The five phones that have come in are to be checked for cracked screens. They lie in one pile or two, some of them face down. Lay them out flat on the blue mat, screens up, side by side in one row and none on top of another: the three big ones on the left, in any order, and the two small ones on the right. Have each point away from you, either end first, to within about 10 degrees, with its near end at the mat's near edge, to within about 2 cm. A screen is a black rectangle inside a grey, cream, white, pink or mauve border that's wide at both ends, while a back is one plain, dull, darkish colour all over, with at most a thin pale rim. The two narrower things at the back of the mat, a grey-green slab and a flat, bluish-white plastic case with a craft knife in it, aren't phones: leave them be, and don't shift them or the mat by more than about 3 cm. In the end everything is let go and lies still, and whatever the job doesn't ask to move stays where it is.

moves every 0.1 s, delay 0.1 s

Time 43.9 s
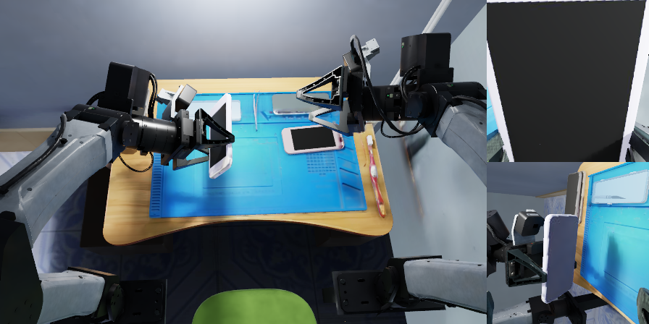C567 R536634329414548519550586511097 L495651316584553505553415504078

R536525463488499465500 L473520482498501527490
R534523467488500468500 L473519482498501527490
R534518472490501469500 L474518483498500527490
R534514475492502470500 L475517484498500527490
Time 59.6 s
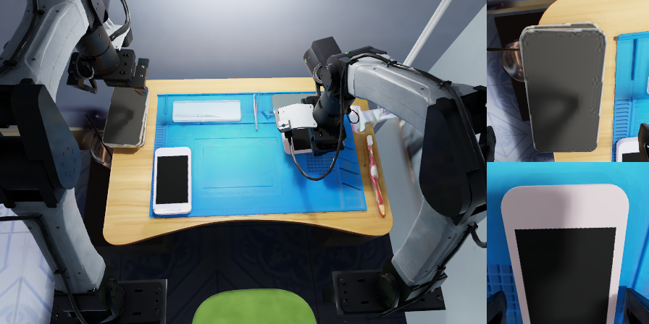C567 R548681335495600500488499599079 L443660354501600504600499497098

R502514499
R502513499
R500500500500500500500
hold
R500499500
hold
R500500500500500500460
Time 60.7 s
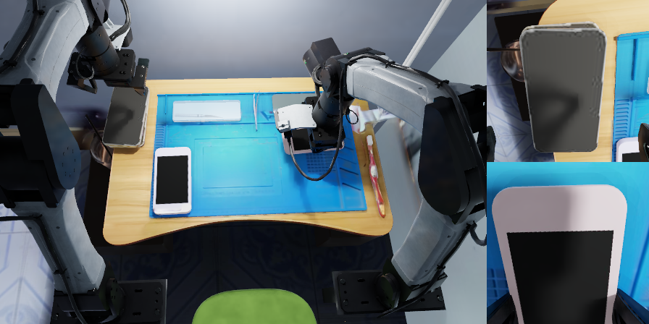C567 R548682336495600500488499599064 L443660354501600504600499497098

R500486499
R500472499
R502463497500506500490
R503459495501512500490
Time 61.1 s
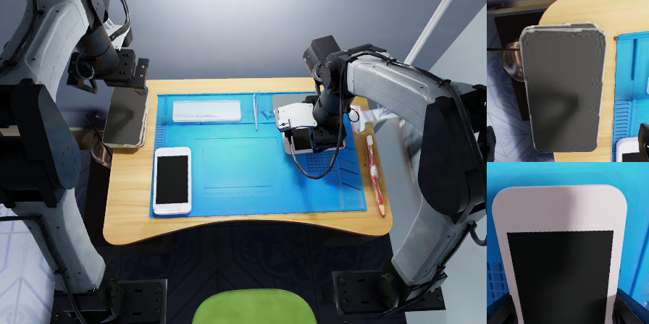C567 R548679336496600499488500599064 L443660354501600504600499497098

R506466489501519500490
R507474486501524500490
R508483485501528500490
R509491484501530500490
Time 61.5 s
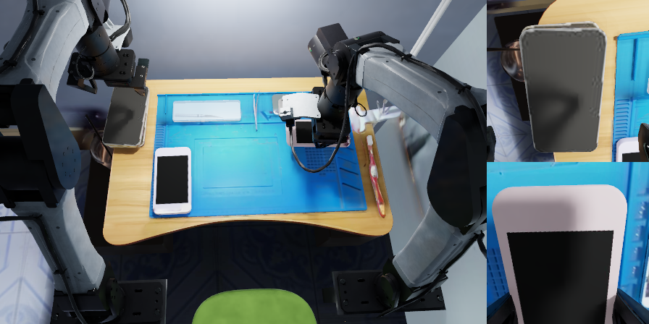C567 R548671334496600500503500600064 L443660353501600504600499497098

R510495483501531500490
R509495486502531500490
R507495489504531500490
R507494493505531500490
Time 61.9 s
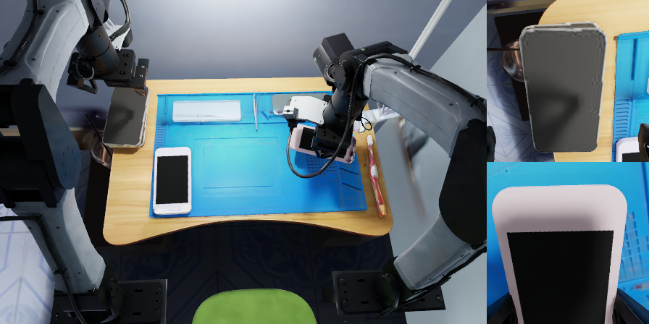C567 R550671328497600498529503596064 L443660353501600504600499497098

R507495493505531500490
R508495494505531499490
R508496494505531499490
R508496494506531499490
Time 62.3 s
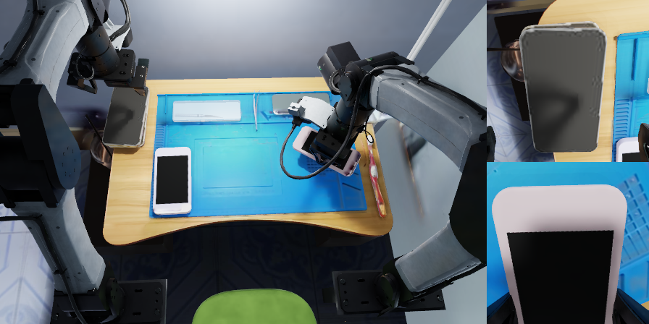C567 R552671323497600498557503582064 L443660353501600504600499497098

R509497494506532499490
R509496494506532499490
R509496496506532498490
R509497496506531498490
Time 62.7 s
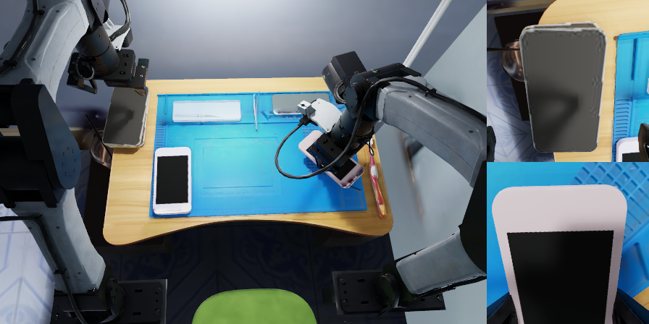C567 R554672319498600498577503563064 L443660353501600504600499497098

R509498495506531498490
R510498494506531498490
R510499494506531499490
R510500495506532499490
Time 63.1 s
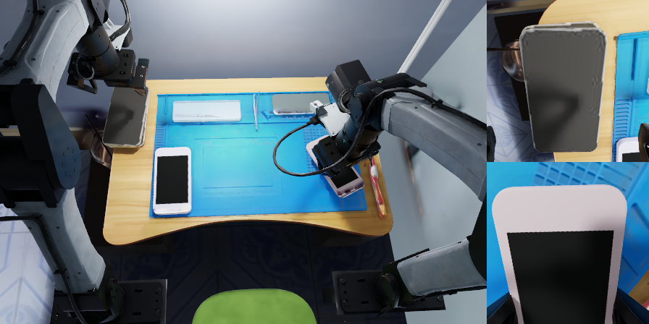C567 R556672316499600498590501543064 L443660353501600504600499497098

R509504496506531498490
R508507497506528498490
R508507500507524498490
R506506503507517498490
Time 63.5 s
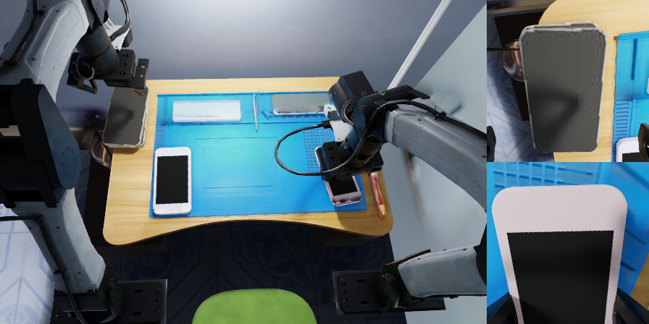C567 R558675311501600497599500515064 L443660353501600504600499497098

R504504507508511499490
R504505509508508499490
R504506507507506499490
R504507507506505498490
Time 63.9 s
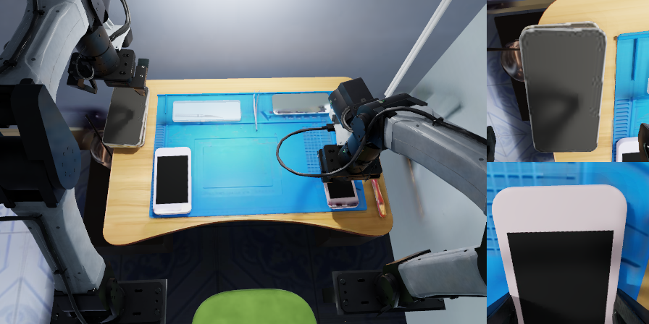C567 R558677311500600498600500508064 L443660353501600504600499497098

R504505507506504498490
R504503507506503498490
R505502506505503498490
R505502505505503498490
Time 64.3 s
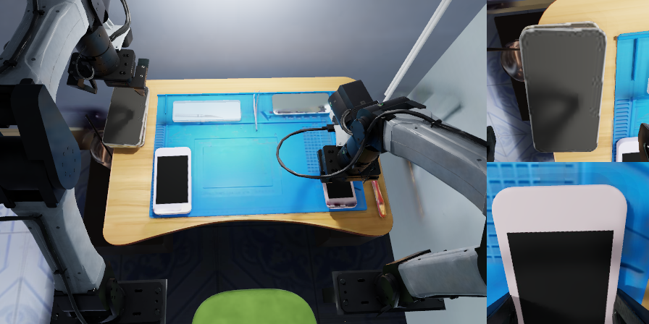C567 R558679312500600500600500507064 L443660353501600504600499497098

R505501505504503498490
R505501504504502498490
R504501504504502498490
R504501504504502498490
R504501504504502498490
R505501504504502498490
R504501504504502498490
R504501504504502498490
R504501504504502498490
R505501504504502498490
R505501504504502498490
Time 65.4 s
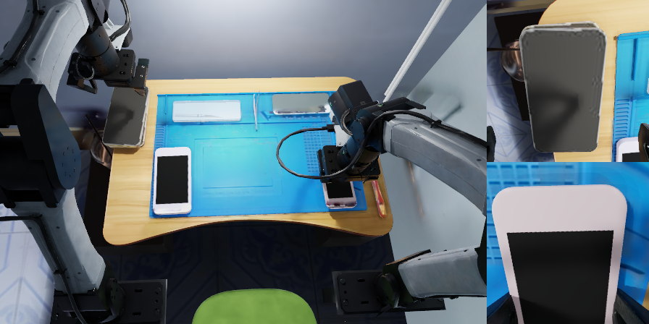C567 R558679312500600500600500506064 L443660353501600504600499497098

R504500504504502498490
R503499504504502498490
R503499504504502498490
R503499504504502498490
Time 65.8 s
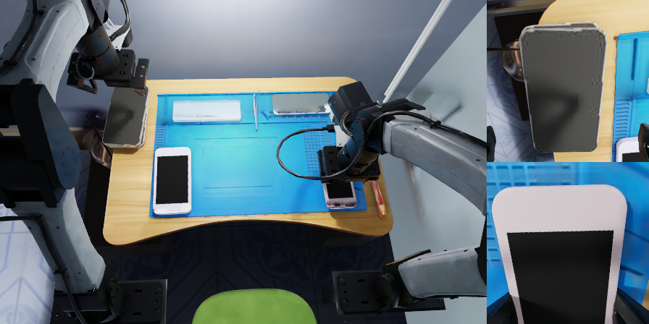C567 R558679312501600500600499506064 L443660353501600504600499497098

R504499504503502499490
R503499504503502499490
R503499504503501499490
R502499503503501499490
R502499503503501499490
R502499503503501499490
R502499503503501499490
R503502504504501499490
R503505504505501499490
R503505504504501499490
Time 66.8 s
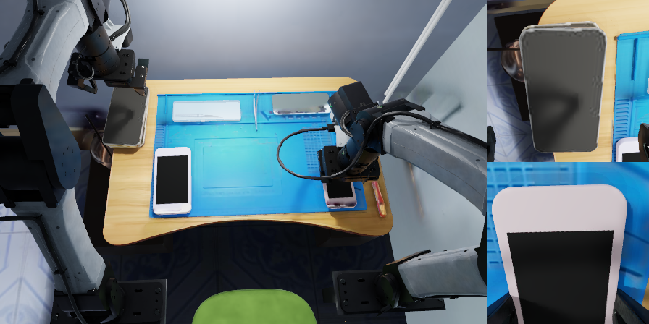C567 R558680312501600501600499506064 L443660353501600504600499497098

R502505504504500499490
R501505506504501499490
R501507504504500499490
R502508504503501499490
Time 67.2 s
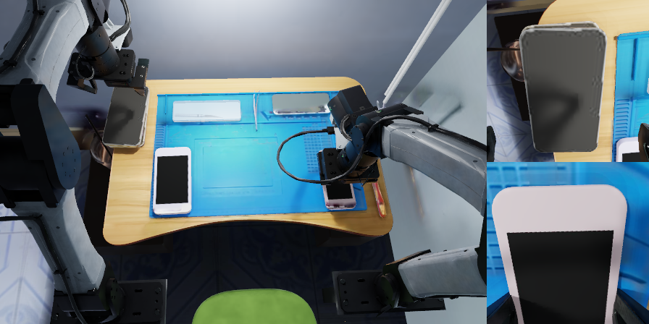C567 R558681312501600502600499506064 L443660353501600504600499497098

R500500500500500500490
hold
hold
hold
R500500502501500500514 L500503500
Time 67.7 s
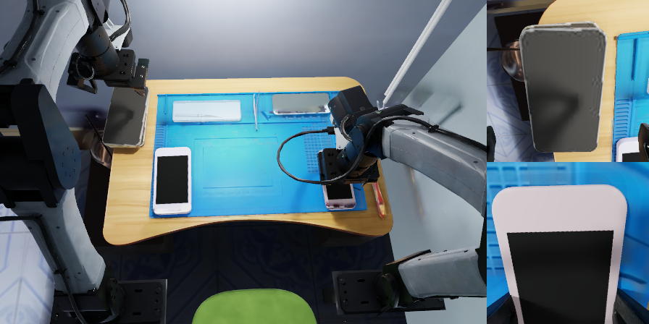C567 R558681312501600503600499506064 L443660353501600504600499497098

L499506500
L499507500
R500497502501500500491 L499507502
R500494502501500500490 L499506504
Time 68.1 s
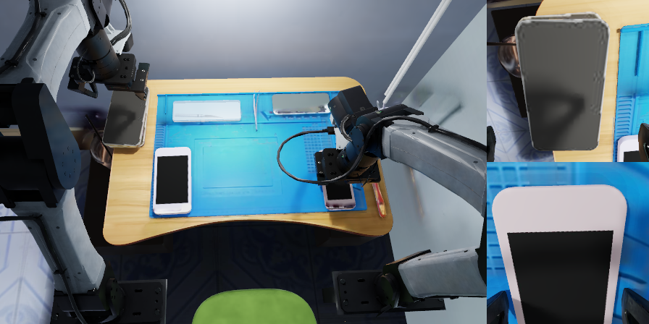C567 R558681312501600503600499506075 L443662352501600501600499497098

R499492502501500500494 L499505505
R499489501 L499505505
R500487501 L499506505503501500500
R500487500 L499506505
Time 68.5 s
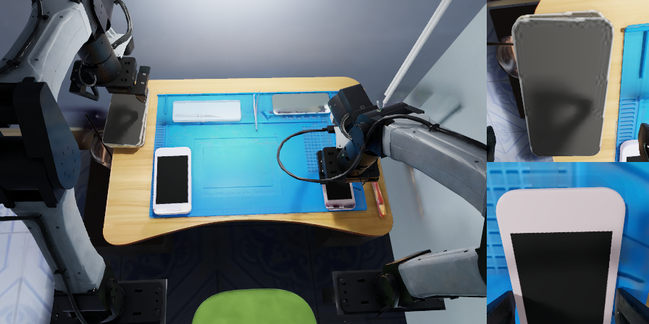C567 R558680312501600502600499506068 L443665352501600501600499497098

R500486500 L499506505503501500500
R500486500 L499505506503501501500
R500486500 L499505505
R500486500 L499505506503501501500
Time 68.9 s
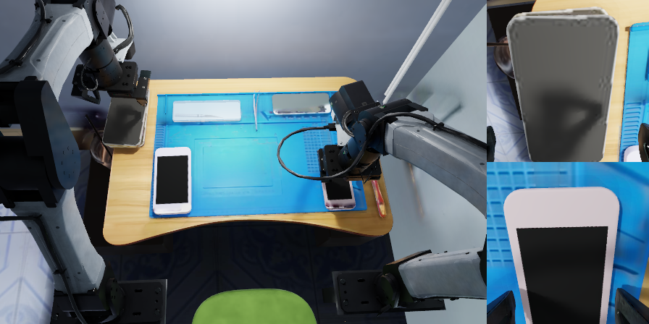C567 R558678312501600502600499506068 L443667351501600501600499497098

R500485500 L499506506503501501500
R500486500 L499506505
R500486500 L499507505
R500486499 L499507505
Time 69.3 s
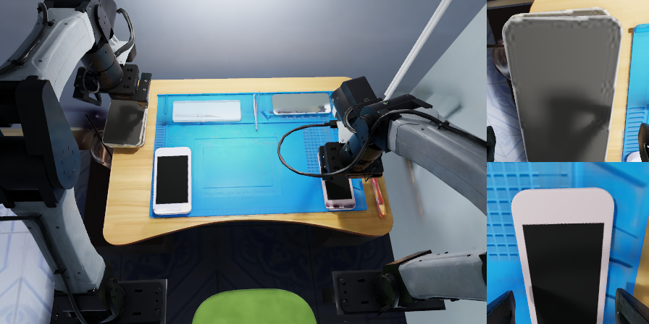C567 R558675313501600502600499506068 L443669351501600502600499496098

R500486499 L499506506
R500485499 L499506506
R500485500 L499507506
R500486500 L499508505
